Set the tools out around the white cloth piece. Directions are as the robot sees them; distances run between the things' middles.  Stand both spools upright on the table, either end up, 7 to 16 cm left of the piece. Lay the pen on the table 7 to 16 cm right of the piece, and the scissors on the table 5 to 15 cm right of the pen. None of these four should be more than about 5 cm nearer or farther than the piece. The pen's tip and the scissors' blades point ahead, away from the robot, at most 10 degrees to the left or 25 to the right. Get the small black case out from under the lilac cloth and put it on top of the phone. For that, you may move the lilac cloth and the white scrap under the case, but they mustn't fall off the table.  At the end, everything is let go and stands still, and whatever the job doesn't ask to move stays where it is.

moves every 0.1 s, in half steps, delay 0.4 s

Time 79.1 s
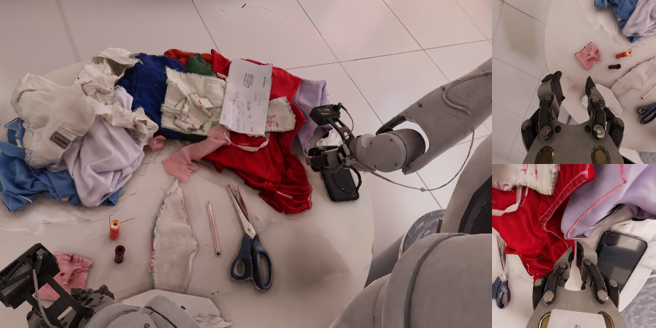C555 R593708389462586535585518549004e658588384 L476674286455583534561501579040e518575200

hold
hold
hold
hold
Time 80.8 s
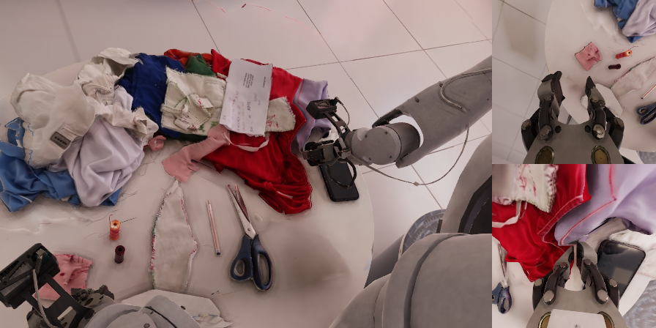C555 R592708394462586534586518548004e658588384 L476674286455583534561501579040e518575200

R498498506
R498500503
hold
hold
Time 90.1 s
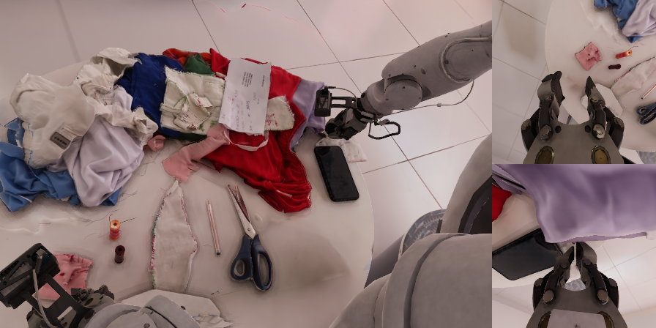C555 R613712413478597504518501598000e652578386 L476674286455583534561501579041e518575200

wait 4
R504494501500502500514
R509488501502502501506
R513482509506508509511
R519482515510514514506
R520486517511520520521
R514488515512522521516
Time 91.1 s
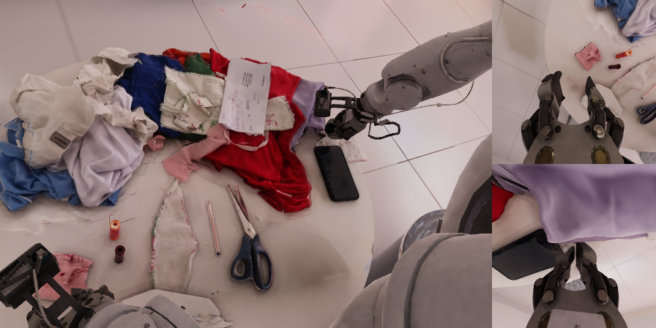C555 R613711413477597504518500598008e653578387 L476674286455583534561501579041e518575200

R510494510510516514510
R508498506507514515527
R506496512510516517526
R512498511509518516517
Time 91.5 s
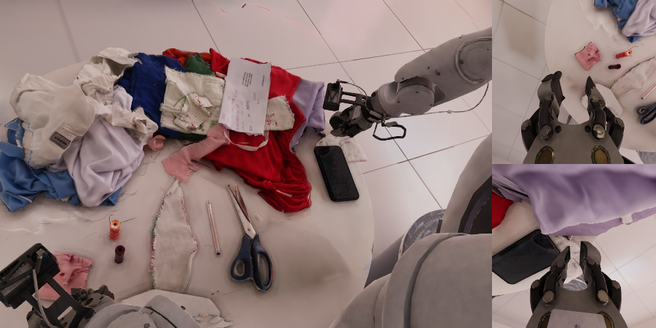C555 R614708416467593514528496596022e658576388 L476674286455583534561501579041e518575200

R510500507507516515520
R509502509508514513518
R508502503503510507512
R508502499e517506497
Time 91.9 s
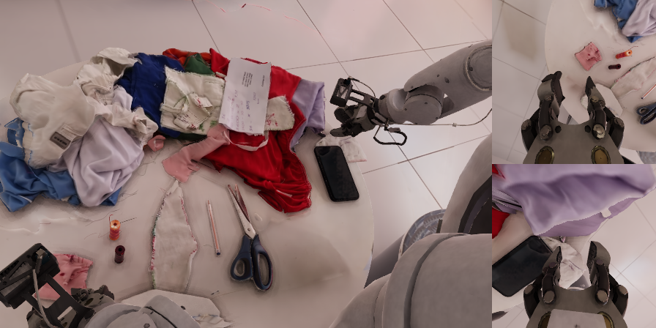C555 R615706419457587526539492592052e664577387 L476674286455583534561501579041e518575200

R506500499e511504498
R506502499
R506502499
R504502501
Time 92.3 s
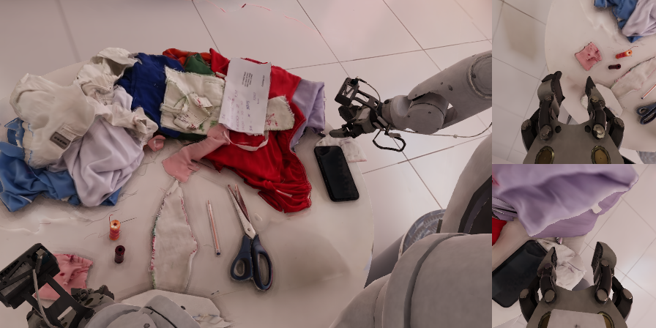C555 R615706420454583531545492589070e667579386 L476674286455583534561501579041e518575200

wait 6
R499500502503500507500
R498502503505500511500
R499506504506502519511
R497506508508502527511
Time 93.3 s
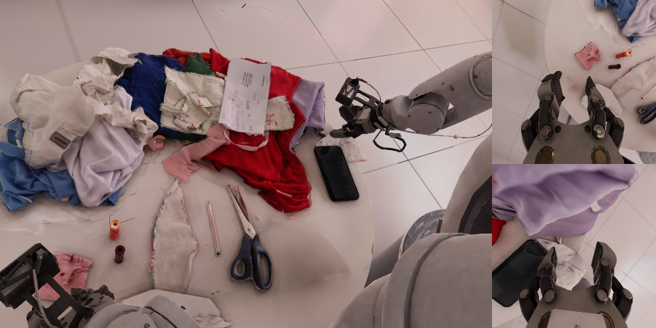C555 R616706420454583531546492588070e669580386 L476674286455583534561501579041e518575200

R501510508508502530515
R501512508508502530509
R500514507508502527511
R497514505507502525507
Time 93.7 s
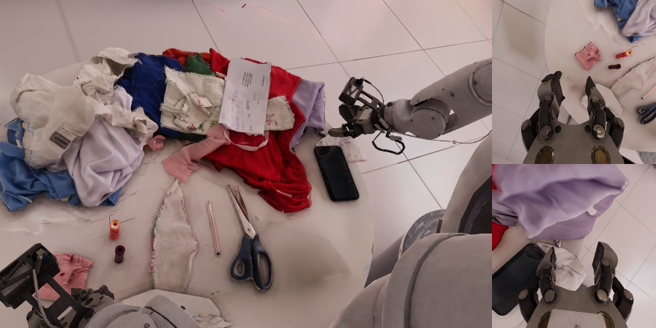C555 R614706422443575535548495588079e670585384 L476674286455583534561501579041e518575200

R493514500504502515505
R492512497501500506500
R492504497
R494500498
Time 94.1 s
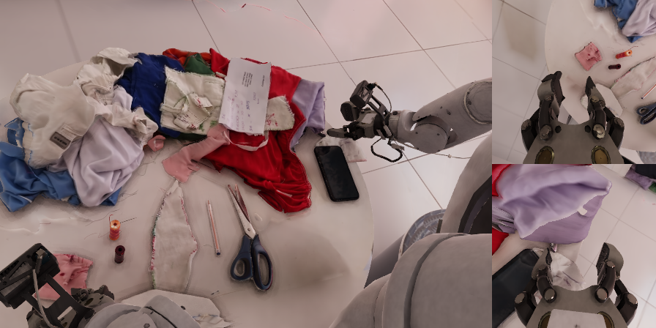C555 R614707425430559540550500587093e672594380 L476674286455583534561501579041e518575200

R494500498
R494498498
R496498499
hold
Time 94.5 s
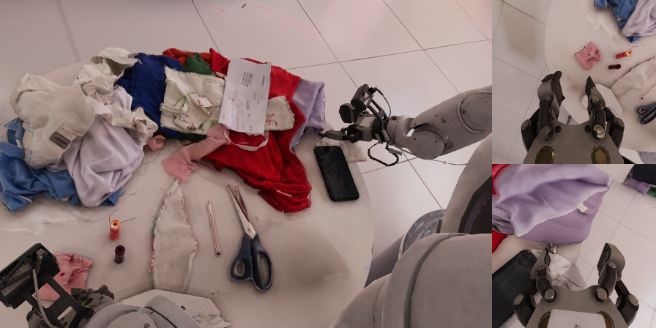C555 R614709424429557541550500586094e671598378 L476674286455583534561501579041e518575200

hold
hold
R495500504
R491502506
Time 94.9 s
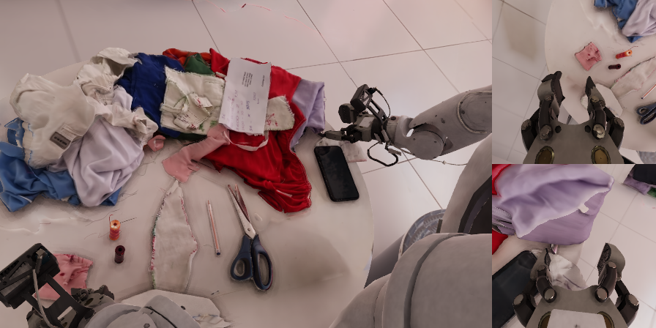C555 R614709424429557541550501587094e671598378 L476674286455583534561501579041e518575200

R489504509
R490506508
R491504506
R494502508
R494502513
R498504513
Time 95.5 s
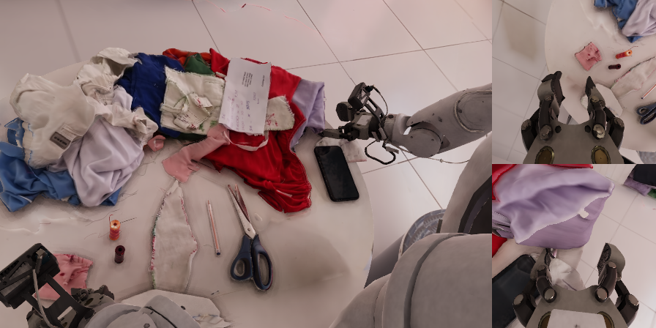C555 R611709426429557541550500587094e670599378 L476674286455583534561501579041e518575200

R500504510
R504506505
R502508504
R500508500
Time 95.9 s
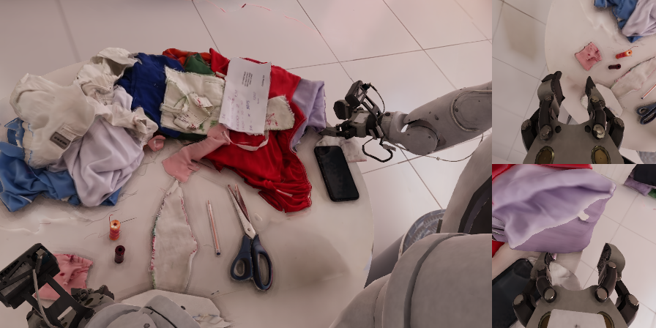C555 R610709428429557540550501587094e668600378 L476674286455583534561501579041e518575200

R501508498
R501508498
R502508501
R500504500
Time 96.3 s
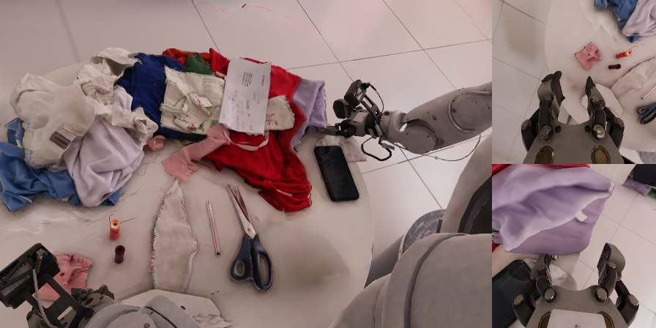C555 R611710428429557541550500587094e668601377 L476674286455583534561501579041e518575200

hold
hold
hold
hold
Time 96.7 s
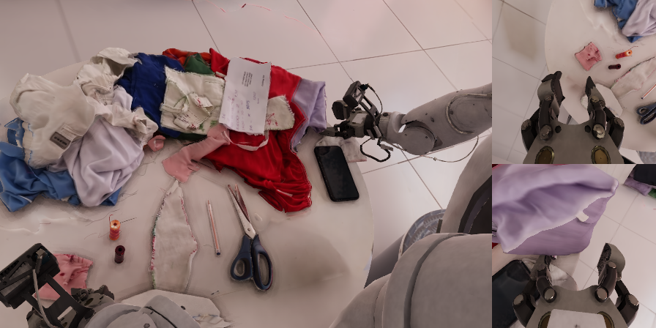C555 R611711428429557540550500587094e667602376 L476674286455583534561501579041e518575200

R508498496
R513496492
R525488488
R532482486503498500500
R535466485511494495500
R536452484516492491500
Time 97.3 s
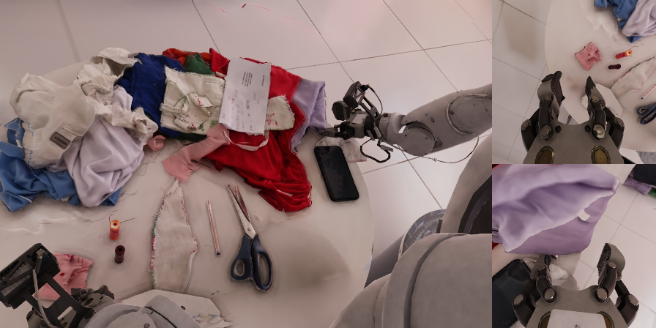C555 R611711427429557541550501587094e668601377 L476674286455583534561501579041e518575200

R528446481520490489495
R522448479524490487495
R508464479528488485492
R499478480529488483495e512482504
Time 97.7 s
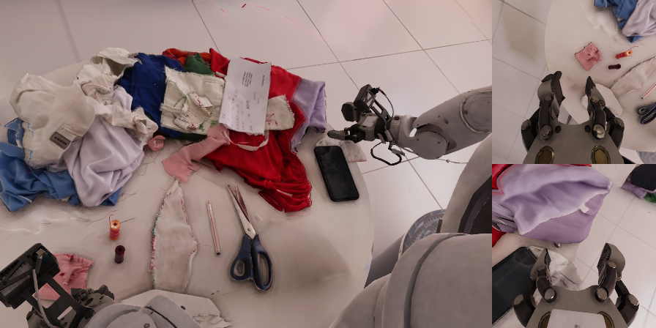C555 R617705424429556542546493588094e673595379 L476674286455583534561501579041e518575200

R492490480527488482493e504494501
R492494480527488482495
R486496478530486482492
R482500473528486481495
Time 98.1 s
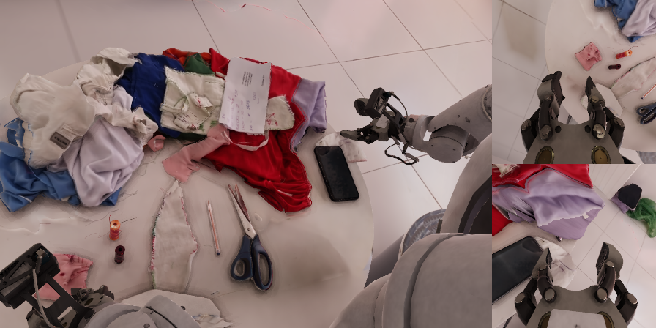C555 R619698420431555547537470588086e677587382 L476674286455583534561501579041e518575200

R481502472527486482493
R481502475528486481495
R482504473528486481492
R480504469528486481495
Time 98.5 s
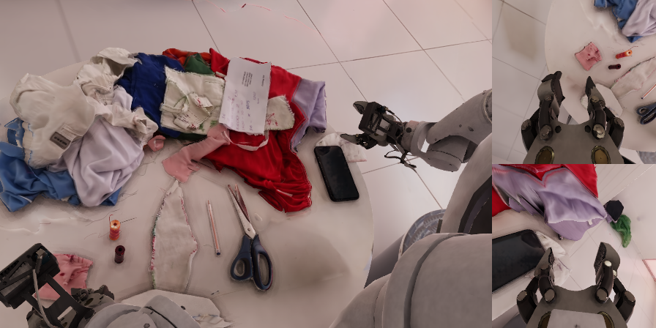C555 R617697416435553554524447582078e675587383 L476674286455583534561501579041e518575200

R480504469528486481493
R479504468525484481495e583538468
R494496484534490480492e597542458
R501492491539492479495e571540462
